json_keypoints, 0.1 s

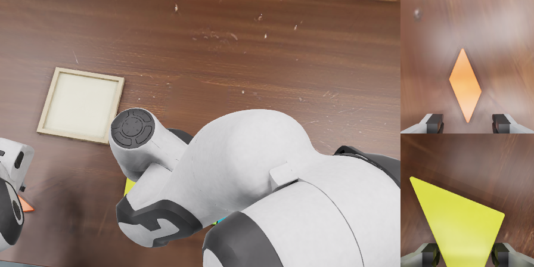R 399 101 26, 0 0 -100, 93 38 0, 49. L 309 353 57, 1 0 -100, 99 -17 1, 46. Camera 149 -34 1020, 34 4 -94, 12 -99 0
{"right": {"points": [399.0, 100.5, 146.1, 366.4, 87.7, 26.2, 430.7, 113.8, 26.1]}, "left": {"points": [308.6, 352.5, 176.7, 342.0, 346.9, 57.0, 276.9, 358.3, 56.5]}}

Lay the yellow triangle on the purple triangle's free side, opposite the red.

{"right": {"points": [399.0, 99.5, 139.7, 369.0, 87.5, 19.7, 428.6, 111.7, 19.7]}, "left": {"points": [308.9, 352.8, 161.2, 343.0, 346.8, 41.4, 276.3, 358.7, 41.0]}}
